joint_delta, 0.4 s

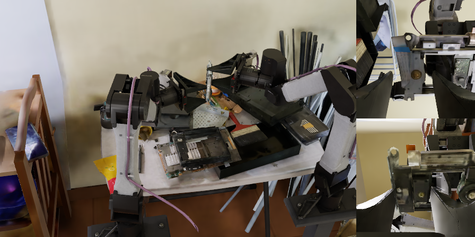R joints 22 91 47 45 -37 92, 353 -10 267, 52 86 1, -1 2 -100, 44. L joints -17 109 51 59 56 -90, 359 10 194, 29 -96 0, 0 0 100, 51. Camera -663 266 967, 76 -13 -64, -17 -99 0

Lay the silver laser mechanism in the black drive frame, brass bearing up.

R500496495496500500456 L492504502508492504499
